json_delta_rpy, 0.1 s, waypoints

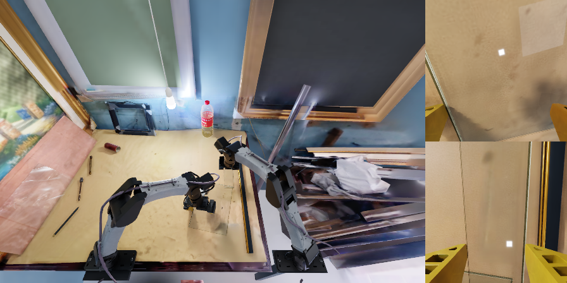R 432 -117 77, 30 -2 -95, -1 -100 2, 52. L 208 27 22, -14 -18 -97, -20 -96 20, 94. Camera -108 -27 888, 67 0 -74, 0 -100 0

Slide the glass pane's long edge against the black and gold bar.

{"right": {"position": {"x": -0.6, "y": 0.0, "z": -0.1}, "rotation": {"roll": 0.1, "pitch": -0.1, "yaw": 0.1}, "grip": 0.49}, "left": {"position": {"x": -10.9, "y": -16.1, "z": -9.9}, "rotation": {"roll": 1.3, "pitch": 0.7, "yaw": 3.7}}}
